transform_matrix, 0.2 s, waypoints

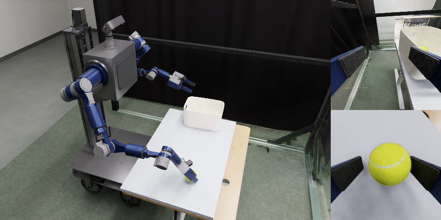R 583 -298 33, 29 41 -87, 82 -58 0, 86. L 398 398 167, 95 0 -32, -1 -100 -4, 86. Camera 785 -1242 1112, -28 78 -56, 94 34 0
right matrix: 0.501 0.816 0.287 0.583 0.708 -0.577 0.406 -0.298 0.497 0.000 -0.868 0.033; gripper: 0.086
left matrix: 0.325 -0.010 0.946 0.398 -0.039 -0.999 0.003 0.398 0.945 -0.038 -0.325 0.167; gripper: 0.086

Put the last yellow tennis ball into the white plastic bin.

right matrix: 0.500 0.817 0.288 0.584 0.708 -0.577 0.406 -0.297 0.498 0.001 -0.867 0.034
left matrix: 0.325 -0.010 0.946 0.398 -0.038 -0.999 0.002 0.398 0.945 -0.037 -0.325 0.167
